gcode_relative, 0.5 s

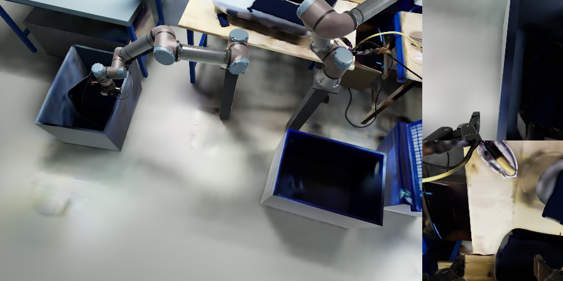R 373 -369 1140, 47 0 -88, 2 100 1, 87. L -319 1091 488, 7 -1 -100, -12 99 -2, 52. Camera -1162 218 2044, 39 7 -92, 24 -97 3

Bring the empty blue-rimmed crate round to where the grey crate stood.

T1 G91 G1 X0.0 Y0.0 Z0.0 A0.0 B0.0 C0.0 S87.6
T2 G91 G1 X-137.7 Y-76.8 Z1.4 A0.4 B2.1 C8.2 S52.2
